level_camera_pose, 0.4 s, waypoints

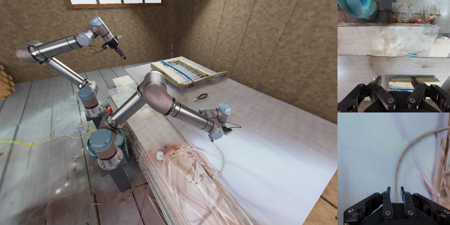R 351 836 657, 0 100 0, -84 0 -54, 32. L -390 397 1196, 38 88 27, -54 -2 84, 88. Camera 919, 0 65 76, 100 0 0
R588709414500600500416500446032 L403599549538588527446498584088

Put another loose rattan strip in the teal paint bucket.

R589709412499600500415500447032
